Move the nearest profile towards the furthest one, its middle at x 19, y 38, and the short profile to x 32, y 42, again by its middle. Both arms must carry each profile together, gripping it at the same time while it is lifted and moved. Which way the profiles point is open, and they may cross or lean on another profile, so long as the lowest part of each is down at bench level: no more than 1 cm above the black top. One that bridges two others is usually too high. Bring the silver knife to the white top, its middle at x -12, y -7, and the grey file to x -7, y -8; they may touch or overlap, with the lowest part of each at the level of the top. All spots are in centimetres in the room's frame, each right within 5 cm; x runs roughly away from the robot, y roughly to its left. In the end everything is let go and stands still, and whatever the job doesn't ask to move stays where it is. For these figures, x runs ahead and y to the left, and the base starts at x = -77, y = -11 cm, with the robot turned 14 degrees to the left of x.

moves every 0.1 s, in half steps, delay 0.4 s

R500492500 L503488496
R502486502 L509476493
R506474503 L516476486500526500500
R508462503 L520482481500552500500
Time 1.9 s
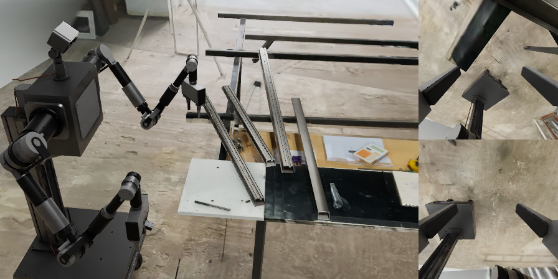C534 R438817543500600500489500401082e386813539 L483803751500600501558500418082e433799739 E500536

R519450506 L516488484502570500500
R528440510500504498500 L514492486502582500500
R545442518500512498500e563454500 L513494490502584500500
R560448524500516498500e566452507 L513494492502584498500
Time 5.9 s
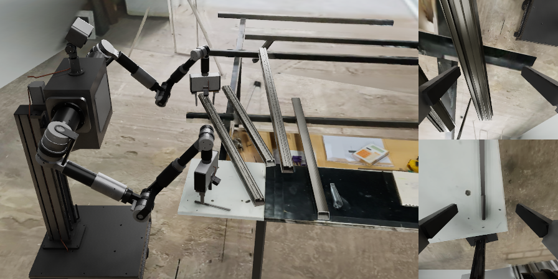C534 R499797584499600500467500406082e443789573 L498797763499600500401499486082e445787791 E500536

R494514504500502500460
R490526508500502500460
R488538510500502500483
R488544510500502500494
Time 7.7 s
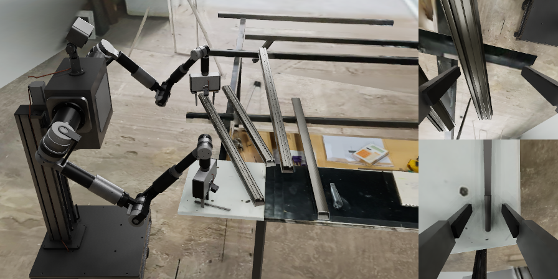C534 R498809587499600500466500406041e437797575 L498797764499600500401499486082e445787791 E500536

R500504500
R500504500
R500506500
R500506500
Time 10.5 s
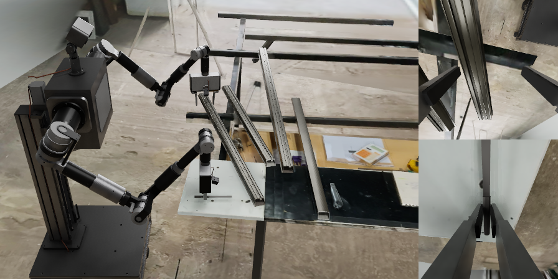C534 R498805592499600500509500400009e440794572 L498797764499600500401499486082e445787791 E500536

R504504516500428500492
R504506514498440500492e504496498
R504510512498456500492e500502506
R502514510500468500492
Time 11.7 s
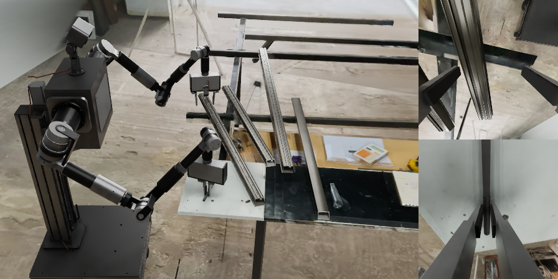C534 R500810600500600500593500464009e442791566 L498797764499600500401499486082e445787791 E500536

hold
R500500500500500500540 L500500500498500500490
R500500502500500500540 L500500500498500500490
R500500502500500500540
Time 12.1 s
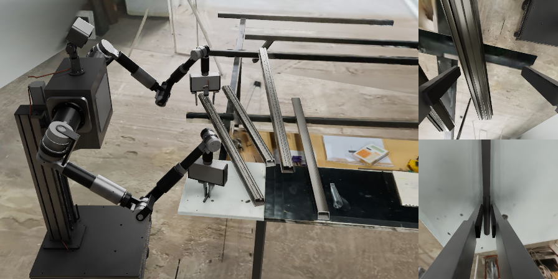C534 R501810600500600500593500464009e441792566 L498797764499600500401499486082e445787791 E500536

R500500500500500500524
R500500500500500500509
hold
hold
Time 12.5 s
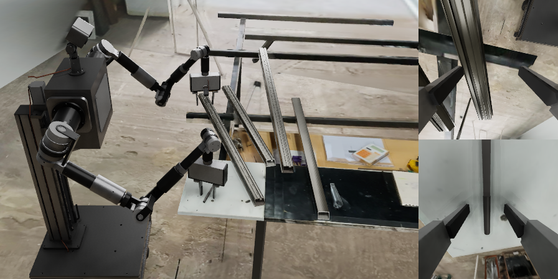C534 R501810600500600500593500464055e441792566 L498797764499600500401499486073e445787791 E500536

hold
hold
R500488500
R500476500
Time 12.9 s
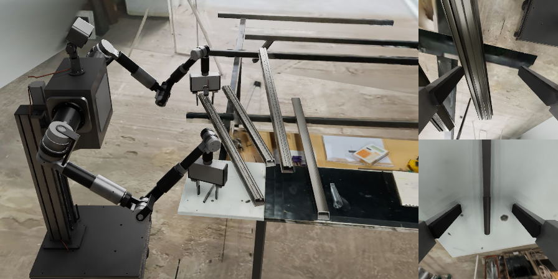C534 R501810600500600500593500464071e442792567 L498797764499600500401499486073e445787791 E500536

R504450500500494500500
R506430498500490500500 L500500500
R544442486500462498500 L502500498
R580464473500436498500e540434486
R582482467498444500500e534442492 L500498498500502498500
R574492473500454500500 L500498498
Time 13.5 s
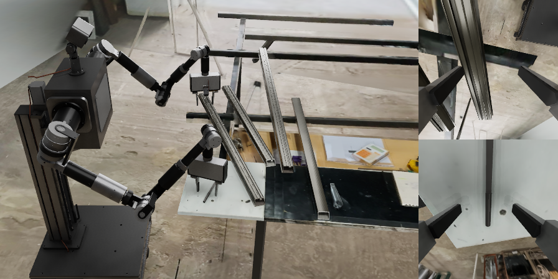C534 R500804600499600499594501467071e444788567 L498797764499600500401499486073e445787791 E500536

R552496481500474500500
R532496486498494500500 L502500498
R514498494
R504500498e500502514
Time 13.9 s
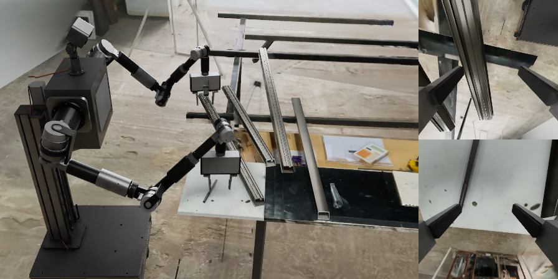C534 R515798596500600500600500507071e452777565 L498797764500600499401500487073e445787791 E500536

Re498504512
R500498504
hold
hold
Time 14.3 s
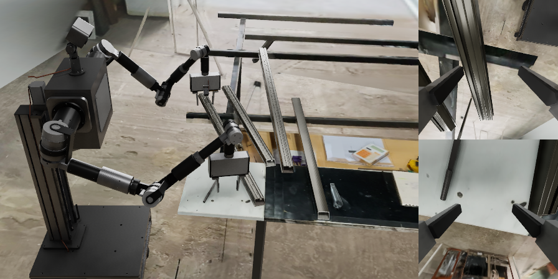C534 R521797592500600499599500513071e454772564 L498797764500600499401500487073e445787791 E500536

B505503505
B509506510
B512509513
B515510517
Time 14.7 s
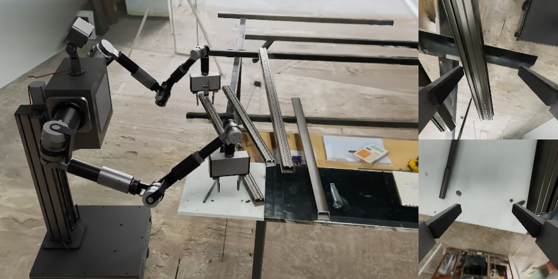C534 R521797592500600499599500514071e454772565 L498797764500600499401500487073e445787792 E500536

B515511518
B516511518
B516511518
B516511518
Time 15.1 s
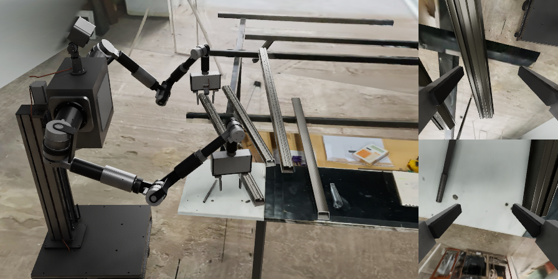C534 R523797595500600499599500515071e456772567 L499797766500600499401500486073e445787793 E500536

B516511519
B516511519
B515511519
B515511518
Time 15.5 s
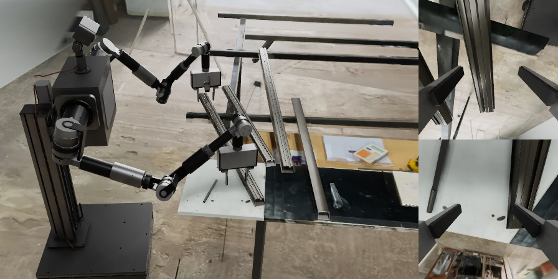C534 R530797605500600499598500518071e465772574 L499797775500600499402500482073e445787800 E500536

B515510518
B516510518
B512507513
B508505509
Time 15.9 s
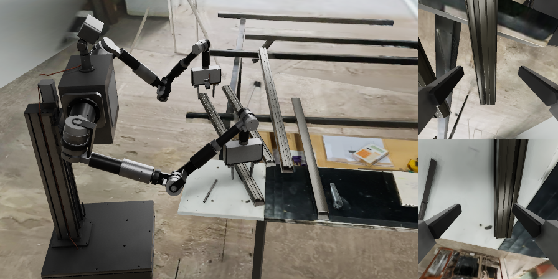C534 R536797613500600499598500521071e471772580 L499797782500600499402500479073e444787805 E500536

B505503505
hold
hold
hold
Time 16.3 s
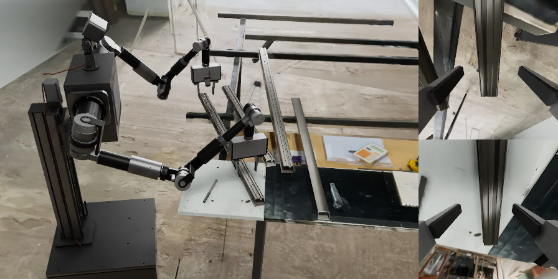C534 R542797622500600499597500525071e478772587 L499797790500600499403500475073e443787811 E500536

hold
R502512496 L502512496
R505524493 L505524494
R503538494502500502500 L503538494
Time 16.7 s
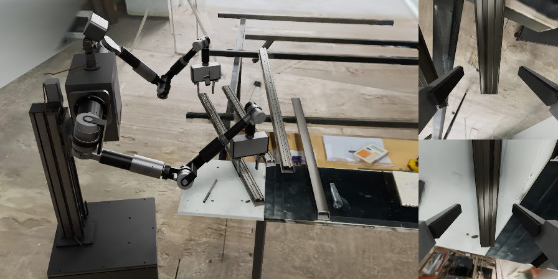C534 R543797624500600499597500526071e480772589 L499797791500600499403500475073e443787812 E500536

R500544496 L500546496502500502500
R498538498e484528514 L498538500
R498528500e486524519 L498528502
R498518504 L500518500
R498514500 L500514500
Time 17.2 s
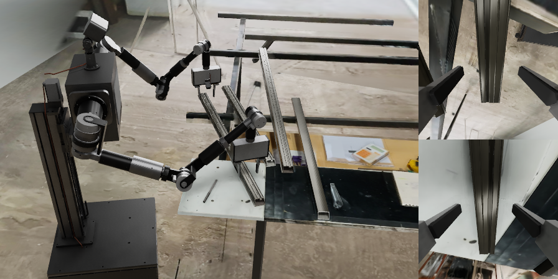C534 R543802624500600500597500526071e478775589 L500802790501600499403500475073e441790812 E500536

R500508500 L500508500
hold
hold
hold
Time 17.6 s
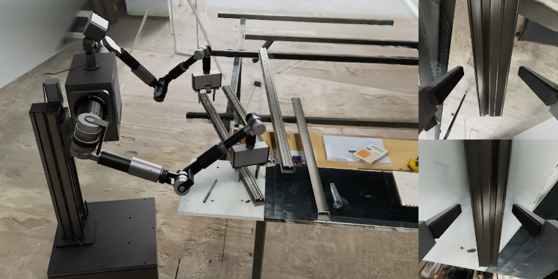C534 R543808623499600500597501525071e476779590 L500808790500600500403500475073e439792813 E500536

R500498500500500500460 L500500500500500500460
R500500500500500500460 L500498500500500500460
R500500500500500500460 L500498500500500500460
R500500500500500500461 L500500500500500500461
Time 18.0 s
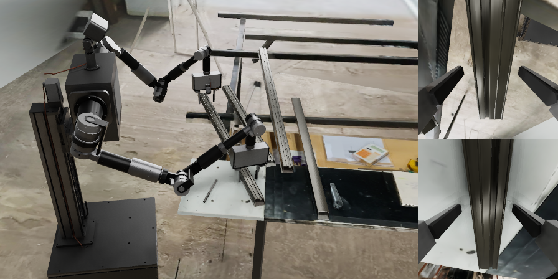C534 R543809623499600500597501525071e476779590 L500808790500600500403500475073e438793813 E500536

R500500500500500500461 L500500500500500500461
R500500500500500500461 L500498500500500500461
R500482500 L500484500
R500468500 L500468500
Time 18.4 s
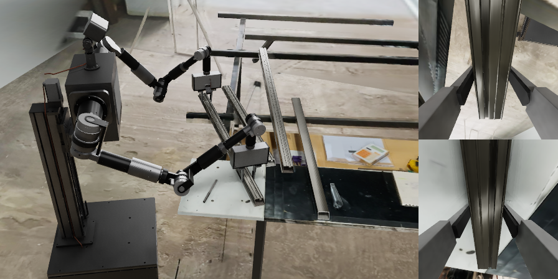C534 R543809623499600500597501525040e476779590 L500808790500600500403500475040e438793813 E500536

R496444479500504500490 L514444485500502500490
R491424459500506500490 L526424469498506500490
R469454418500518498490e492512463 L572452436498516498490
R446486379500528498490e469548436 L613482408500528498490
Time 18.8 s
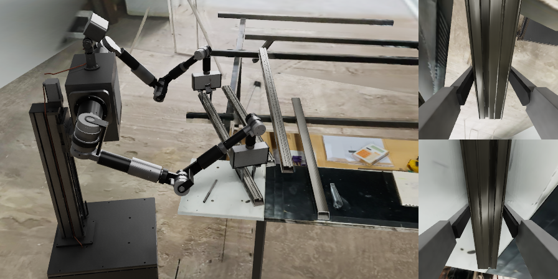C534 R543807623499600500597501525040e476779589 L500807790499600500403499475040e440791812 E500536

R430504377502532500490 L623494400502532500490
R427502385500534500490 L627494400500532500490
R442502393500528500490 L609492398500526500490
R455502398500522500490 L589490395500522498490
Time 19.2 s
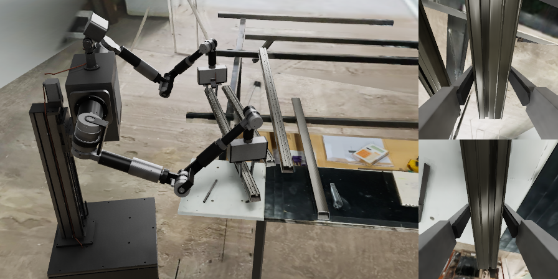C534 R538796611499600500599501516040e477777585 L510797781499600499401499484040e449780806 E500536

R478502427500512500490 L553492422500512498490
R495502453 L522494452
R500500478 L507496477
R501500494 L501498494
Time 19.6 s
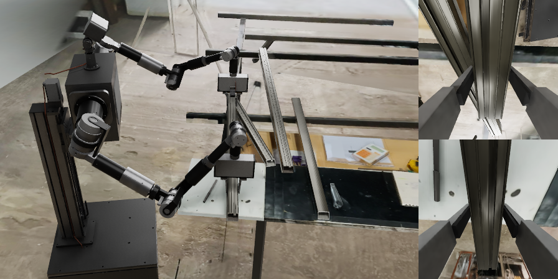C534 R524796587499600500600501494040e469786570 L535797759499600500400499506040e462762792 E500536

R500500500
hold
B506501501
B511502501
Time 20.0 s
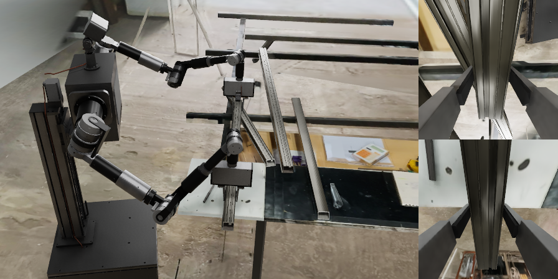C534 R523796578499600500600501490040e466787563 L540797750499600500400499510040e465754784 E500536

B515502501
B518503502
B519503502
B520504502
B520504502
B520504502
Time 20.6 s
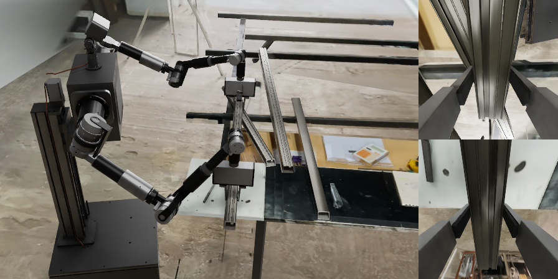C534 R524796578499600500600501490040e468787564 L541797750499600500400499510040e466754784 E500536

B520503502
B520503502
B520503502
B520504502
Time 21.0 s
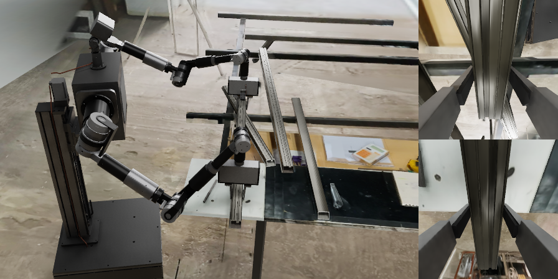C534 R530796581499600500600501491040e473787566 L546797753499600500400499509040e471754786 E500536

B520504502
B520504502
B520504503
B520503503
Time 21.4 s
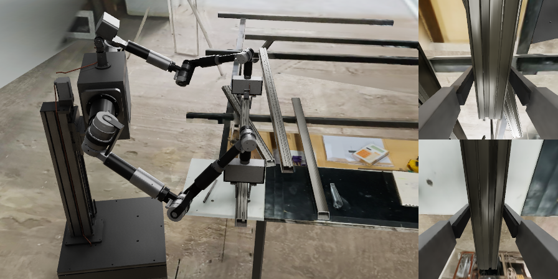C534 R535796582499600500600501491040e479787567 L551797754499600500400499509040e475754788 E500536

B520503502
B519503502
B519503502
B519504502
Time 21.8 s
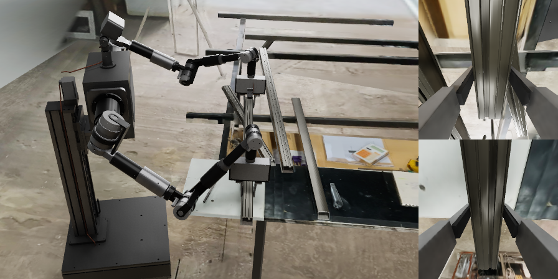C534 R541796585499600500600501491040e484787569 L555797757499600500400499508040e480754790 E500536

B520504502
B520504502
B520504502
B520503502
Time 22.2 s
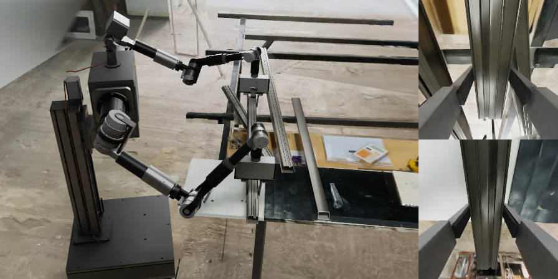C534 R546796587499600500600501492040e489787571 L560797759499600500400499508040e484754791 E500536

B520503502
B520503502
B520504502
B520504502
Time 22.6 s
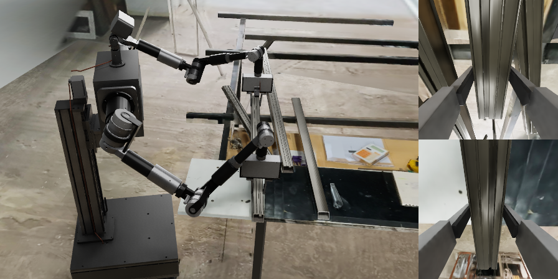C534 R551796589499600500600501492040e494787573 L564797761499600500400499508040e489754793 E500536

B520504502
B520503502
B520503502
B519503502
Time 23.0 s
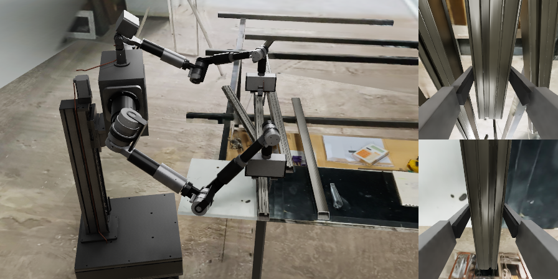C534 R555796590499600500600501493040e499787574 L568797763499600500400499507040e492754795 E500536

B519504503
B519504503
B520504502
B520503502
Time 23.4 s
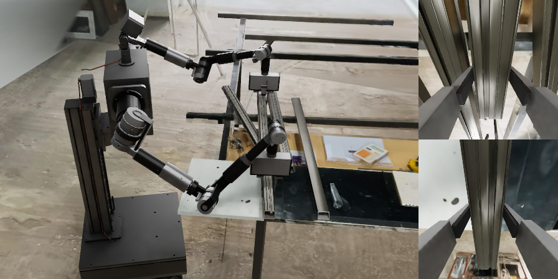C534 R561796593499600500600501493040e505787576 L573797765499600500400499507040e497754797 E500536

B520503502
B520503502
B520504502
B520504502
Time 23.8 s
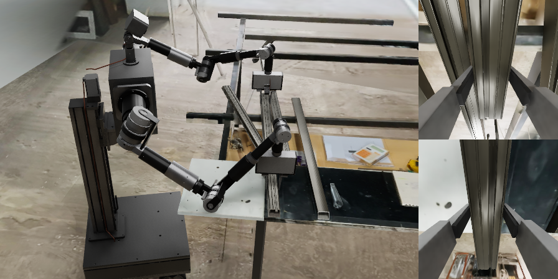C534 R566796595499600500600501493040e510787578 L578797767499600500400499506040e501754799 E500536

B520504502
B520503502
B520503502
B520503502
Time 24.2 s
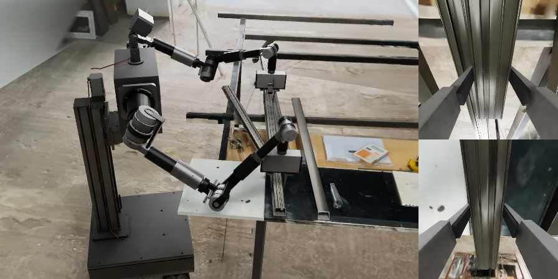C534 R571796597499600500600501494040e515787580 L582797769499600500400499506040e506754800 E500536

B519504502
B519504503
B519504503
B520503502
